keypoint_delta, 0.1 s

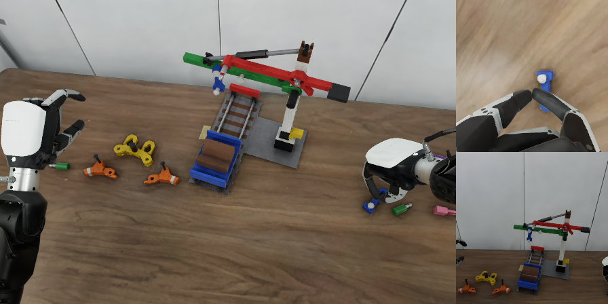R 315 707 264, 22 91 -34, -56 40 73, 0, tips -5 146 173, -3 165 167, -12 129 110, -34 125 105, -51 127 109. L -298 584 401, 53 58 62, 17 -78 60, 38, tips 55 126 171, 50 186 164, 41 132 105, 62 128 97, 78 128 96. Camera 759, -1 88 47, 100 1 0

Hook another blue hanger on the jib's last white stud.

R500500498498504505498503506t500500500i500500500 L500500500501495503499504497t500500500i500500500
